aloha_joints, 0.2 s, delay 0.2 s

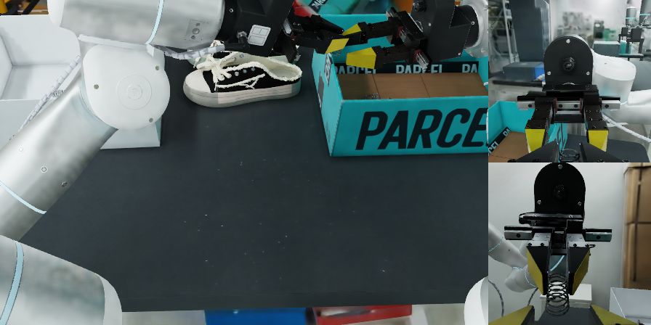R joints -52 83 -4 100 -42 4 8, 684 -116 341, -21 98 -7, 98 21 0, 35. L joints 43 68 14 117 90 37 -53, 677 -95 367, 21 -92 -34, -98 -22 -1, 15. Camera 57 43 813, 66 -1 -75, -1 -100 1
[0.756, 1.186, 0.242, 2.038, 1.576, 0.645, -0.926, 0.18, -0.904, 1.448, -0.066, 1.742, -0.737, 0.068, 0.140, 0.41]

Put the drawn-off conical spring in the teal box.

[0.756, 1.186, 0.242, 2.038, 1.576, 0.645, -0.926, 0.14, -0.890, 1.441, -0.087, 1.766, -0.752, 0.091, 0.146, 0.40]
